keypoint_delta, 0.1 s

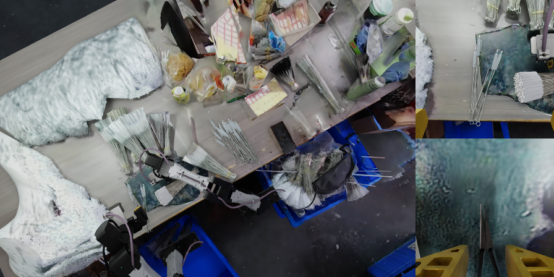R -199 1327 -35, -11 97 -20, -50 12 86, 28. L -321 1044 -196, -23 89 39, 87 1 50, 94. Camera 1341, 0 99 11, 100 0 0

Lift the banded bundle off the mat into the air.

R500497500500499496496500504 L500500500
